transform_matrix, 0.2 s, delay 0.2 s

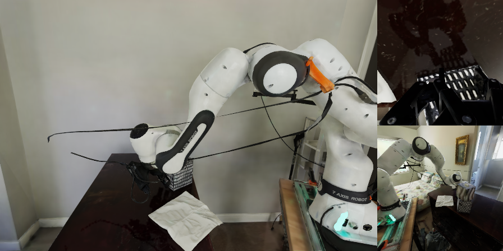R 643 7 25, -1 -51 -86, 86 -44 26, 49. Camera 282 672 507, 34 -90 -26, -93 -37 5
matrix: 0.512 0.859 -0.007 0.643 0.735 -0.443 -0.513 0.007 -0.444 0.258 -0.858 0.025; gripper: 0.049

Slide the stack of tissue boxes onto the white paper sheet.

matrix: 0.510 0.860 -0.004 0.630 0.738 -0.441 -0.511 -0.001 -0.442 0.258 -0.859 0.034
